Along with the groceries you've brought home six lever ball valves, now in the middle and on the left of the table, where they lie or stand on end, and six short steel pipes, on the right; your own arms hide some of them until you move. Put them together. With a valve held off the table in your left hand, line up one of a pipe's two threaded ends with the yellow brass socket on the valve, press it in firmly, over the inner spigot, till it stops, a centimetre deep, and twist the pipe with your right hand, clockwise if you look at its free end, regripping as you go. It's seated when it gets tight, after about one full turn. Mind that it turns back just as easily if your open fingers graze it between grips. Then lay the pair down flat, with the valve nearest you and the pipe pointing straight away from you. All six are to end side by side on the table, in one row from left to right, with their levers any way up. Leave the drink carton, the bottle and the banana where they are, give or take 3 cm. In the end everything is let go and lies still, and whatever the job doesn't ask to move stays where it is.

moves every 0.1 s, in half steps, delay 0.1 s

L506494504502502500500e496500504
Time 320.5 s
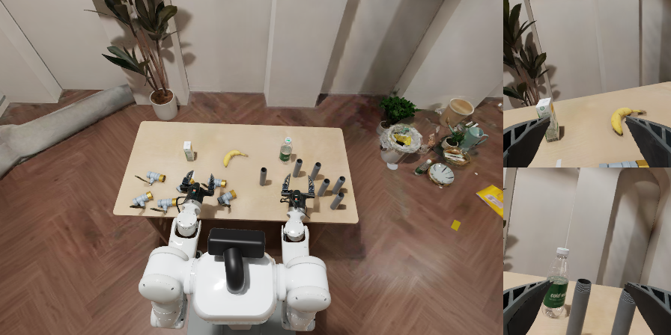C558 R556778412515490598597481483079e539778270 L444777416515512598598514483080e426776275

L525474510504506496500e485502515
L551448516508514493500e468502532
L576424520510520493500e454500550
L594412517510526493500e441496565
L611406506510532493500e431488575
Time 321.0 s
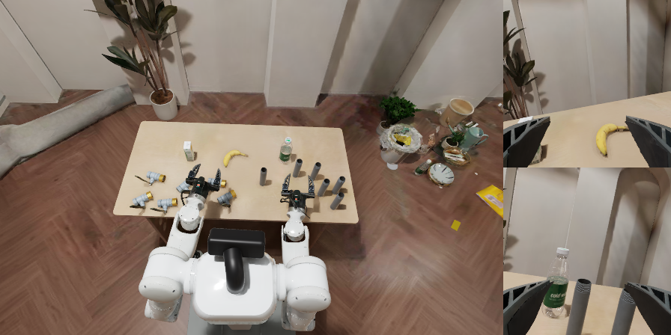C558 R556778412515490598597481483079e539778270 L458764420529506596595509471080e418775284

L620416493506536498500e424476584
L621436477498538504500e418464588
L609462462493538511500e414448589
L590490449487536517500e414434583
L564522443482530523500e417422572
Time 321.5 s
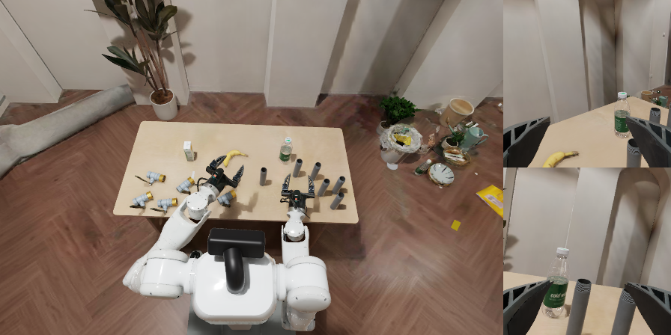C558 R556778412515490598597481483079e539778270 L487753411559516579579509439080e396762305

L532544441478524530500e420410562
L498566444475518536500e425404548
L464576449473510538500e434400533
L438580451471502536500e441402516
L418574454471496536500e450408504
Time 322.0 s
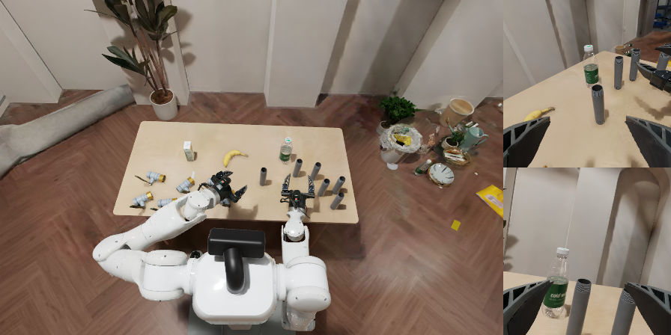C558 R556778412515490598597481483079e539778270 L480772397555554563569513429080e379740315

L411564459474494532500e459418493
L413550464478492528500e467430486
L421540468480490522500e477444484
L442524474487492515500e483460485
L465514485493496509500e491476491
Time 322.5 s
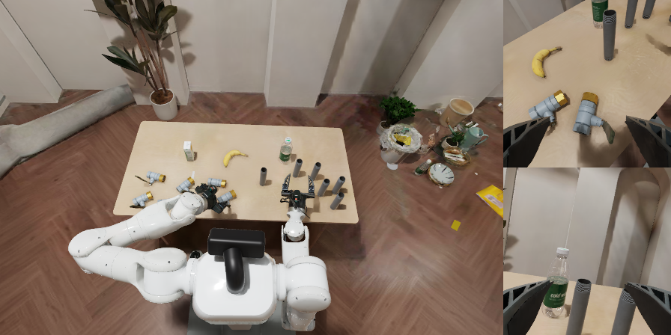C558 R556778412515490598597481483079e539778270 L462783389538574556571515432080e371726313

L487506493e496492496
L498502496
hold
hold
hold
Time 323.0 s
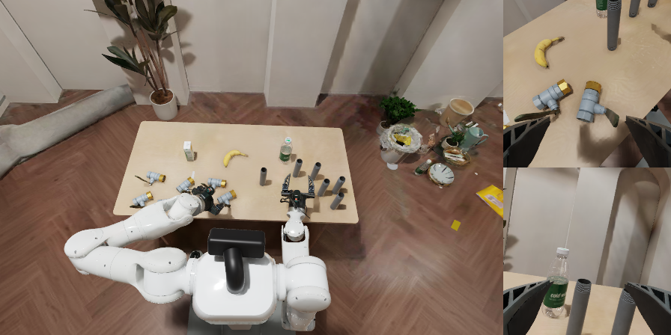C558 R556778412515490598597481483079e540778272 L461784388537575555571514432080e371724312

R488486505504496496500e504500504
R457450519511484485500e515502515
R412400533522468468500e532502532
R370360532531454454500e550500546
R331346517538444439500e563496559
R303354489542438423500e574490571
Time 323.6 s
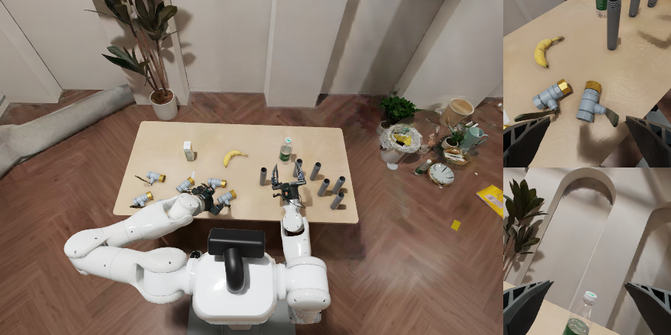C558 R529753418476471593587450507079e549777279 L461784388537575555571514432080e371724312

R292388458543436406500e582480576
R304436431544438394500e588468580
R337494418544444386500e592454579
R390550422543454378500e592442575
R453586439540464373500e589432567
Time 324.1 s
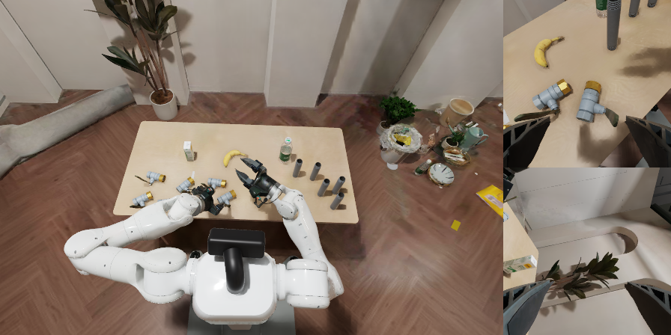C558 R483745400416504555497400504079e570768297 L461784388537575555571514432080e370724312

R520598466541476375500e583424558
R576588496541488381500e578420544
R616568517538496387500e569420533
R637536532536502399500e558424524
R637504538536508415500e549432512
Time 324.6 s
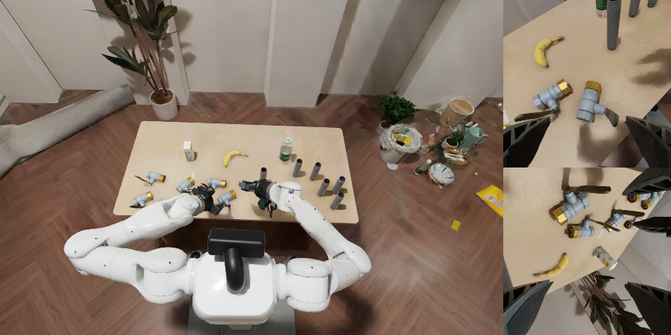C558 R503767400452565560412459474079e587751308 L461784388537575555571514432080e370724312

R621488531529508432500e538442505
R592480523520508450500e526456502
R555482514512506471500e514474503
R520490504505500490500e506490502
R504496502
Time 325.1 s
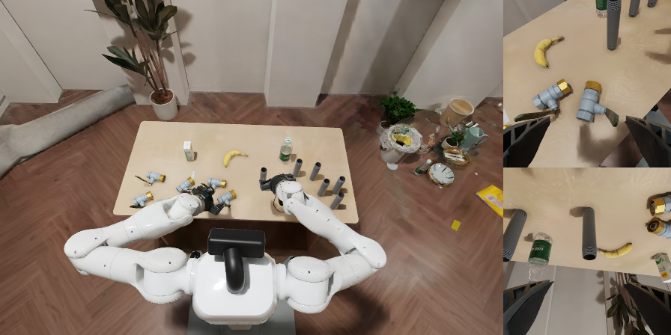C558 R523764405481567572403499476079e594741309 L461784388537575555571514432080e370724312

hold
hold
hold
R497506512488510499481 L505512512494504504478
R494512523474518500481 L510526521488508507478
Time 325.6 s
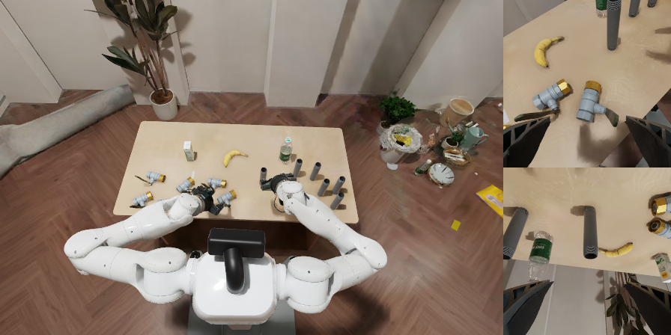C558 R524766405485570569402500480071e592741312 L461785388537577552570514430070e372725314

R480506532472518504490 L514528531486510507489
R483502535474518504500e464470581 L512530529486510507500
R481504536474518504500e468454579 L514528531486510507500
R491498541474520500500 L514530529486510507500e528500554
R487500537474520500500 L514530531486510507500e528490556
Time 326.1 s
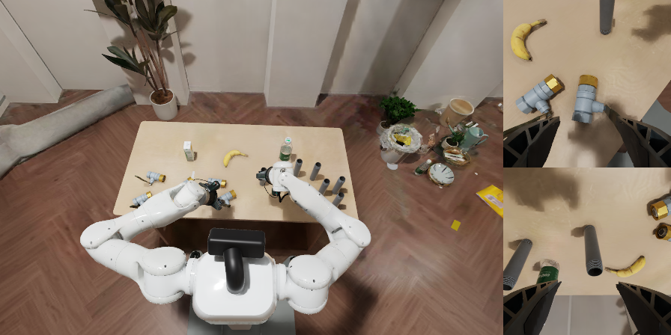C558 R521770412494587549400494498061e582737329 L464793395536585538562508422059e378730324

R485504535474520502500e459446563 L510530531487512509500
R484506533472520502500e464426561 L513528533487512509500
R495500538474520500500 L512530529486510507500
R493498539474520500500 L512532529488508507500e534476552
R489504535472520500500e440430549 L510534525490508507500e536470551
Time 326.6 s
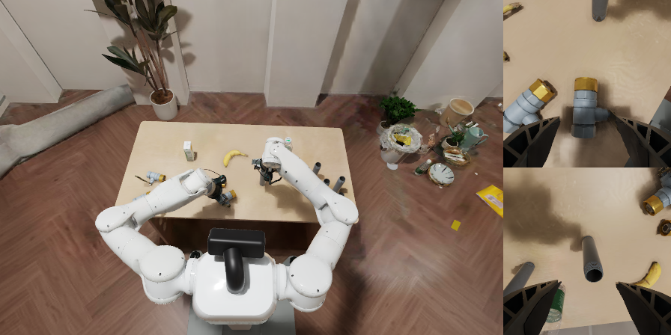C558 R518774419498597524402494518061e570725344 L468802401534591523554501416059e386729336

R490514533474520500500 L510534521494506506500
R494524531474520500500 L509536517
R493546519476518500500e426478528 L515540511
R495550514484514497500 L515540507
R497532508492506499500 L508528503e513486517
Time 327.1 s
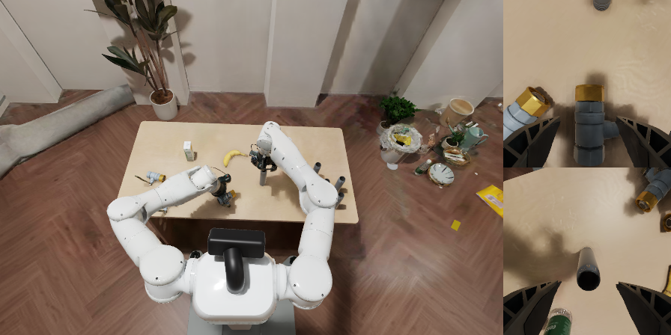C558 R516782425500600502406499535061e555716352 L471810405532593520552500415059e392727344

R494530500 L506522504e511480517
R498536500e492492503 L503518510
R502538498e492488503 L506518506
R510522503 L504518504
R502510502 L502512502
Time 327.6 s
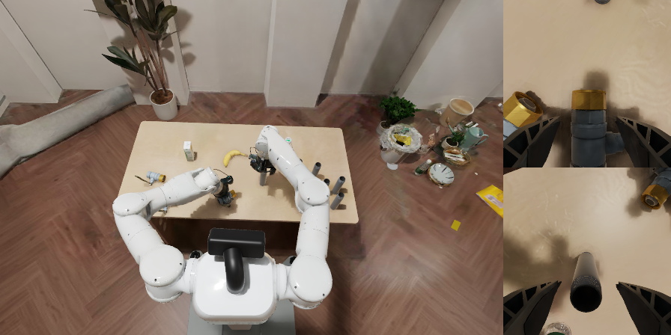C558 R516790425499600500407499536061e550716353 L473814406532593520552500415059e395726346

R500512500 L502510500e507484510
R500516500 L502510500e507480512
R500518498e490490503 L498510504
R500518498e490486503 L500508504
R506510504 L502510502
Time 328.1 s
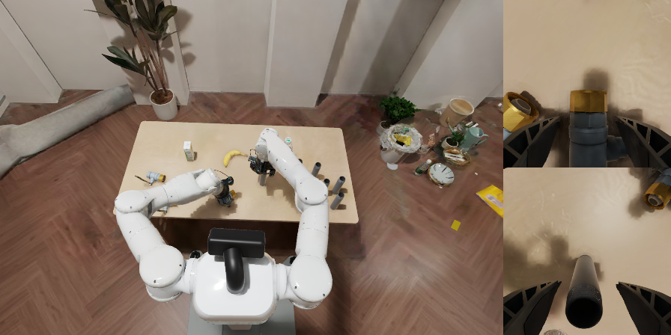C558 R515794425499600500406499535061e549716354 L473816406532593519552500415059e397725348

R502508504 L502510500
R500506502500500500460 L500508500500500500463
R500504498498500498460 L500504500500500500463e504490506
R500502498500500498472 L500502500500500500477e504488506
R498502498500500500486 L500502500500502502483
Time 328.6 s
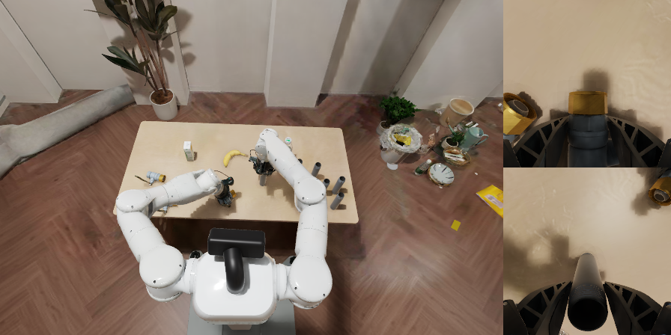C558 R516795425500600500407500536033e548715354 L473817406532593520552500415040e397725348

R500502500500500500486 L500502500500500502483
R500502500500500500486 L500502500500500500483
hold
hold
hold
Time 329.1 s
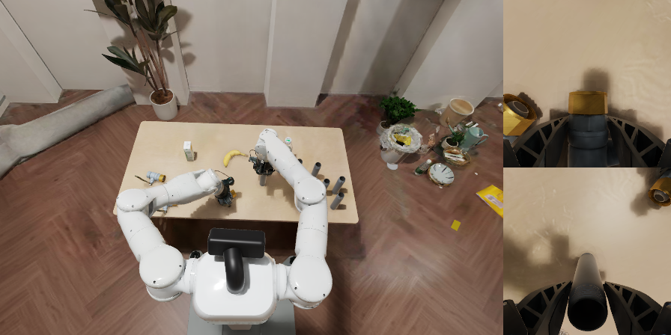C558 R516795425500600500407500536033e550715354 L473817406532593520552500415040e397723348

hold
R493478492502500506490 L494474498502504500490
R487454485505500512490 L490448499502508498490
R478446476512502525490 L482430503507520491490
R469454466517504533490 L476428506511532487490
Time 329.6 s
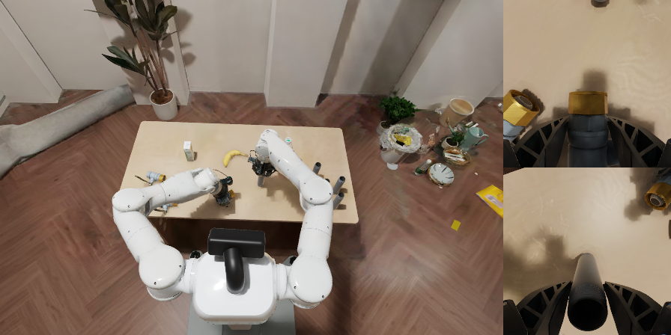C558 R510789420487599505408486536033e560714350 L470809405537591517541500409040e392718346

R471466456515502535490 L466434503511534489490
R468466454515502537490 L466432503511532489490
R470468454515502535490 L468432500509532487490
R470468454517502535490 L468434502511532487490
R468468454517502537490 L466434505511532487490
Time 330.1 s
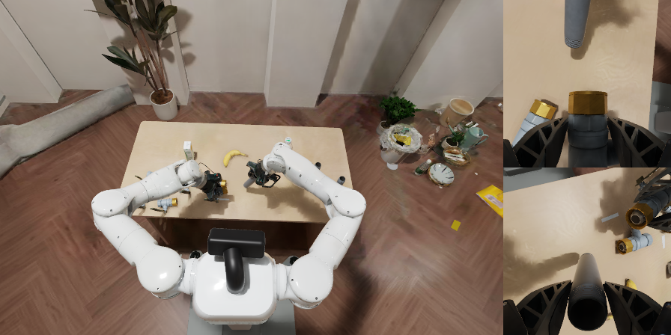C558 R500781408455587519419451533033e581715338 L462794403552585509510505401040e384710339

R468468452515502535490 L464434505511532487490
R468470452515504535490 L464434507511532487490
R466468452515502535490 L464436505511530487490
R468470452515502535490 L454454503511530487490
R466470454515504537490 L444470502511532487490
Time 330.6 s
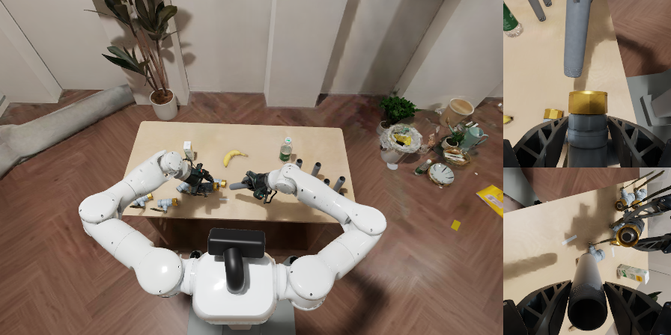C558 R491774398432567530438426526033e592719326 L454783401562579498482512402040e380707335

R468472450515502535490 L436484501511530489490
R468472450515502535490 L436490501511530489490
R482484471507502519490 L462492503506516494490
R486490475505502516490 L491492509
R480478477510502521490 L506488506
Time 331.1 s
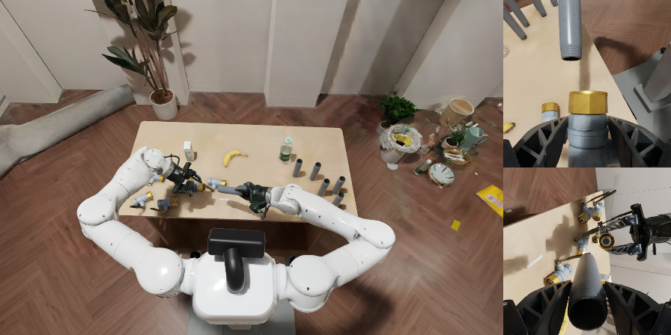C558 R483767387418542538462409517033e598724316 L441782400565576490464518408040e379708334

R478484470508500521490 L506490506
R489490483505502512490 L506490506
R488498495502500506490 L506488506
R482498505 L504492504
R480500505502500504490 L502494502
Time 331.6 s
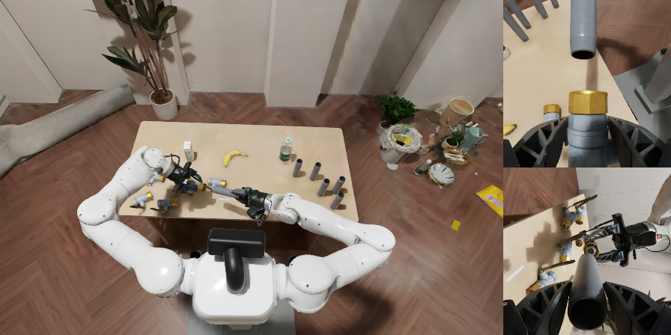C558 R479767384415534539469406515033e598726315 L442781401565575490465519408040e379708334

R482498503 L502496502
R484498503
R484498505502500502490
R484498505
R486496505502500504490
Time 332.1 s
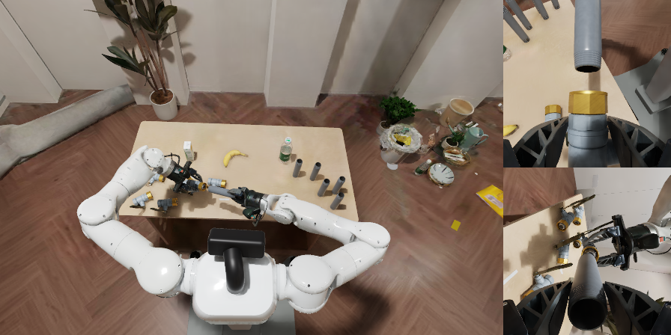C558 R476767385414533540471405514033e596728317 L442781401565575491465519408040e379708334

R492494505
R498496502
R500496502
R500494502
R500494502
R500496502
R500496502
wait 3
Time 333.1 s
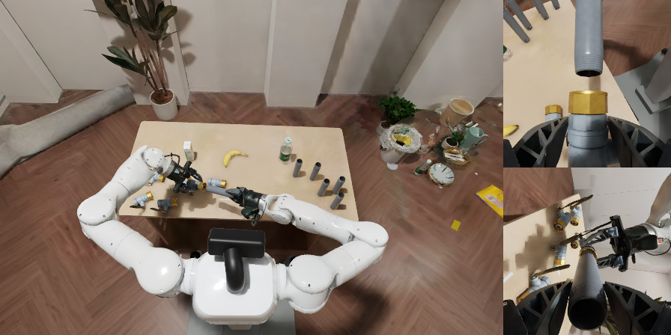C558 R475767385414531540472405513033e595729319 L442781401566575491465519408040e379708334

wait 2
R492504505
R484506507
R480508505
R480510505
R486510503
R488510501
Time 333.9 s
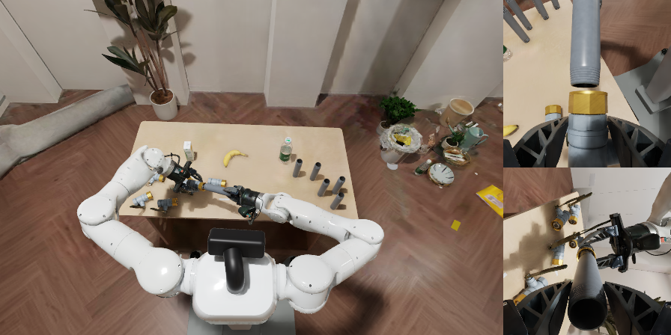C558 R471768388414530541473405513033e592730321 L442781401566575491465519408040e379708334

R490510501
R490510501
R488510501
R486512503
R486512501 L504498498
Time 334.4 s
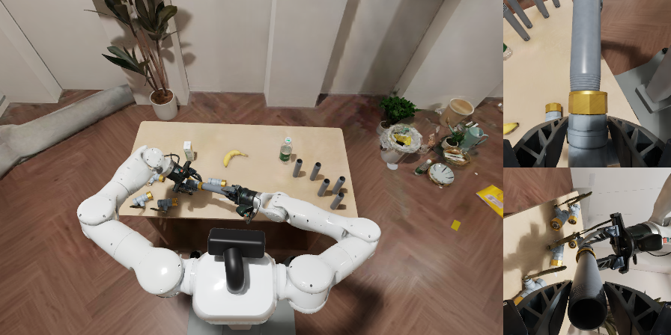C558 R469768389414530541473405513033e591731323 L441781401565576491465519408040e379708334

R486512501 L508498495
R484512503 L512498495
R486512501 L516496493
R490510499 L519494491500504494490
R492508499 L521492490500506494490
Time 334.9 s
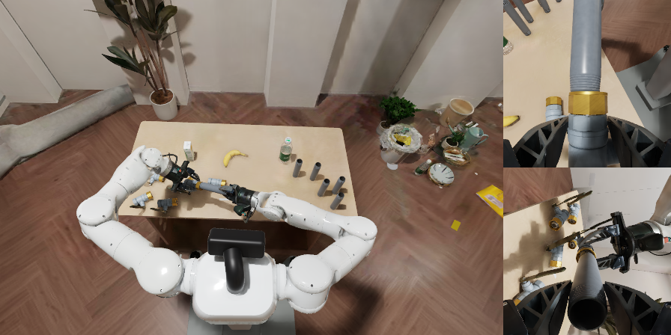C558 R467769390414530541473405513033e589732325 L439782402564576493467519408040e379708333

R494508496 L523492490500506494490
R496508496 L523492490500506494490
R496508496 L525492490500506494490
R496508496 L525492490500506494490
R496508496 L525492490500506494490
R496508496 L525492490500506494490
R496508496 L525492490500506494490
R496508496 L525492490500506494490
R496508496 L525492490500506494490
R496508496 L525492490500506494490
R496508496 L525492490500506494490
R505504492 L525492490500506494490
R513502489 L525492490500506494490
R515502489 L521494492
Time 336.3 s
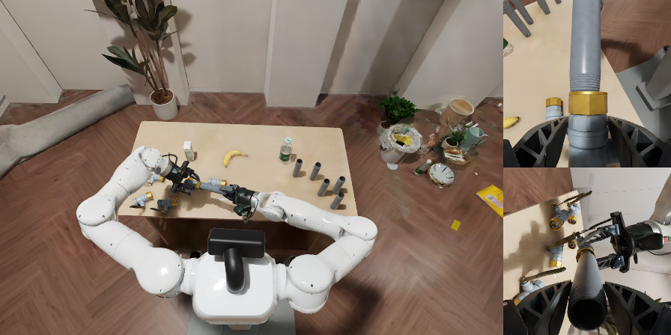C558 R468769389414530541473405513033e590732324 L440781402565576492465520408040e379708333

R507502491 L516494495
R508502493 L510496497
R509502491 L506498498
R511500491
R514500493 L492506501
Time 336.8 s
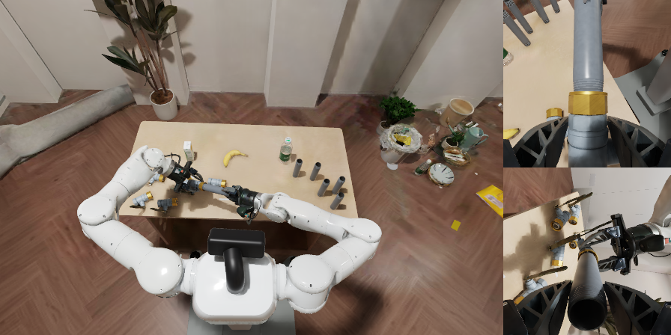C558 R471768387414531540472405513033e592731322 L443780401567574490464521409040e379708334

R512498493 L492504503
R506500496 L492504503
L494504500
L496502498
L498502500
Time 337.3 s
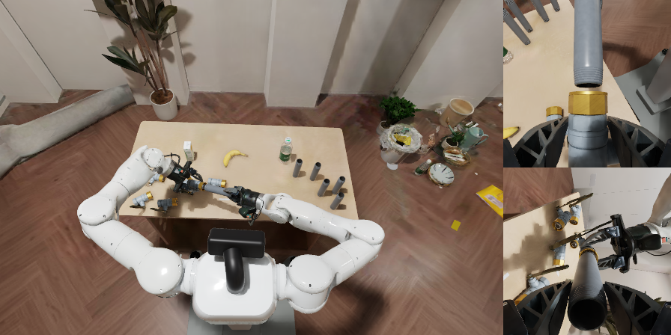C558 R472768387414531540472405513033e593730321 L442781401566574491464520409040e379708334

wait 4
R498500500500500498490
R496498500500502496490
R494494500500504496490
R492494499500502496490
R492496503
R494496504
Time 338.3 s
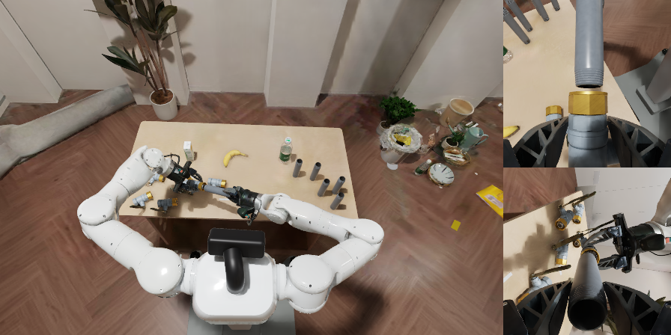C558 R471768386415534541470406514033e593730321 L442781401566574491464520409040e379708334

R496498504
R496500504
R494500504
R494500504
R496500504
